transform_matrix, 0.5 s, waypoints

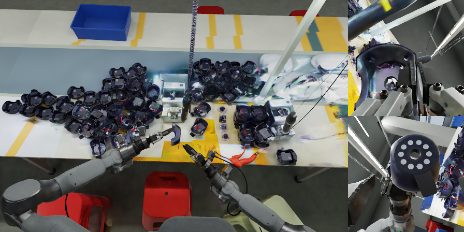R 462 4 172, 61 74 29, 34 9 -94, 100. L 510 60 232, 46 -88 9, -34 -8 94, 5. Camera 64 43 1148, 49 1 -87, 3 -100 0
right matrix: 0.718 0.343 0.606 0.462 -0.666 0.086 0.741 0.004 0.202 -0.935 0.290 0.172; gripper: 0.100
left matrix: 0.822 -0.335 0.460 0.510 0.461 -0.080 -0.884 0.060 0.333 0.939 0.089 0.232; gripper: 0.005

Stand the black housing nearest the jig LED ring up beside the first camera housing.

right matrix: 0.715 0.349 0.605 0.486 -0.667 0.083 0.740 0.035 0.208 -0.934 0.292 0.184
left matrix: 0.822 -0.337 0.460 0.510 0.462 -0.079 -0.884 0.060 0.334 0.938 0.090 0.232; gripper: 0.000
